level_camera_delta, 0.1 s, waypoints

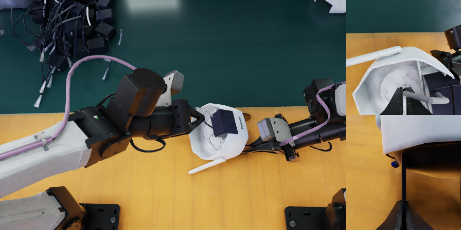R 113 650 172, -89 44 -14, -16 0 99, 3. L -9 567 220, 72 65 26, 69 -72 -11, 3. Camera 690, -10 92 38, 99 11 0

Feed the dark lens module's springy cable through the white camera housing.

R501500500501501501497 L498505502498494499497
